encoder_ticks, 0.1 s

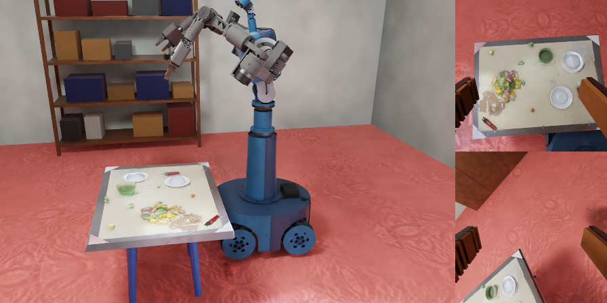R joints 39 23 -115 -109 -75 -87, 546 -413 611, 78 -2 -63, -43 -74 -51, 68. L joints -47 30 -107 -92 91 -47, 500 397 577, 55 -2 -83, -1 -100 1, 68. Base. Camera 473 2130 865, -12 -93 -34, -99 13 0
2491,2308,736,811,1191,1056,68,1509,2388,834,996,3083,1518,68,0,0,2048

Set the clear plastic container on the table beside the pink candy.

2491,2308,736,811,1191,1056,68,1509,2388,834,996,3083,1518,68,9,-5,2045
